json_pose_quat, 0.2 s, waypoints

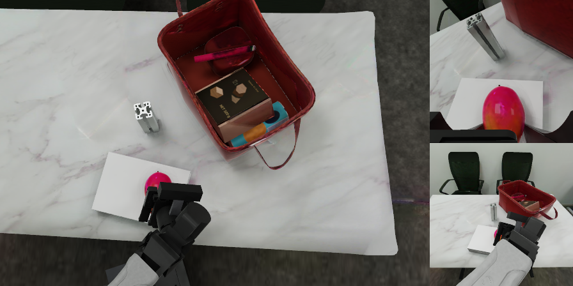R 184 -115 78, 78 -1 -62, -31 -87 -38, 60. Camera 29 -213 1207, 22 -7 -97, -30 -95 0
{"arm": {"position": [0.184, -0.115, 0.078], "rotation": [0.105, -0.871, 0.228, -0.422], "gripper": 0.060}}

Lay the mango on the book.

{"arm": {"position": [0.184, -0.113, 0.073], "rotation": [0.105, -0.868, 0.239, -0.422], "gripper": 0.020}}
